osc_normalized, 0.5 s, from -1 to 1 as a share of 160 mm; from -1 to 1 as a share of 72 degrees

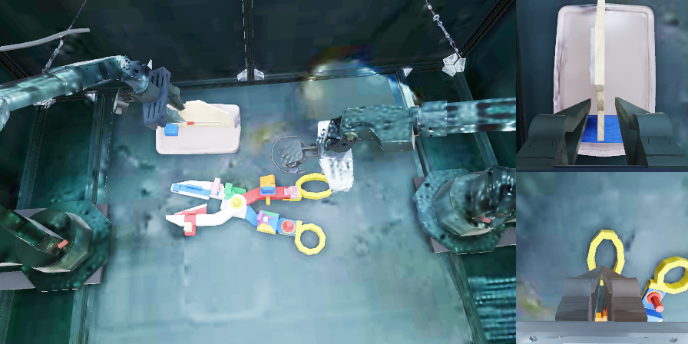R 100 -152 96, 1 2 -100, -100 -1 -1, 0. L 294 187 73, -1 -39 -92, -100 7 -2, 29. Camera -168 27 795, 37 -3 -93, -9 -100 -1

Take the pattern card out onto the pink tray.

[-0.003, -0.095, 0.131, 0.000, 0.000, 0.000, 1.00, -0.004, 0.071, 0.204, 0.000, 0.000, 0.000, -0.10]
